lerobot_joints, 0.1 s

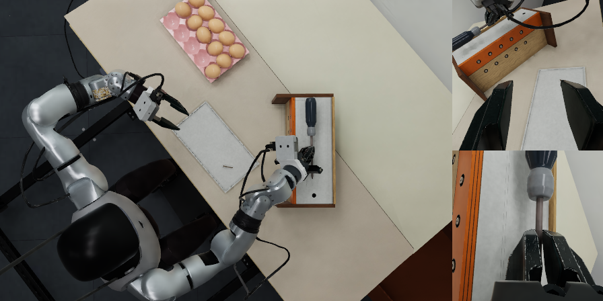R joints -76 -21 27 38 -20 38 37, 488 -86 161, 78 17 -61, 61 -42 67, 6. L joints -14 110 -33 -9 -76 -36 -48, 259 152 206, 41 -87 -26, -89 -32 -32, 40. Camera 288 -3 1221, 2 3 -100, 83 -56 0
{"right_j1.pos": -75.9, "right_j2.pos": -21.0, "right_j3.pos": 27.2, "right_j4.pos": 37.8, "right_j5.pos": -20.4, "right_j6.pos": 37.7, "right_j7.pos": 37.4, "right_grip.pos": 7, "left_j1.pos": -13.8, "left_j2.pos": 110.3, "left_j3.pos": -32.8, "left_j4.pos": -9.1, "left_j5.pos": -76.2, "left_j6.pos": -36.2, "left_j7.pos": -47.6, "left_grip.pos": 49}

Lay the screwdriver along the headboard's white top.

{"right_j1.pos": -75.6, "right_j2.pos": -19.9, "right_j3.pos": 27.0, "right_j4.pos": 40.8, "right_j5.pos": -20.2, "right_j6.pos": 35.5, "right_j7.pos": 35.7, "right_grip.pos": 0, "left_j1.pos": -13.8, "left_j2.pos": 110.3, "left_j3.pos": -32.8, "left_j4.pos": -9.1, "left_j5.pos": -76.2, "left_j6.pos": -36.2, "left_j7.pos": -47.6, "left_grip.pos": 50}
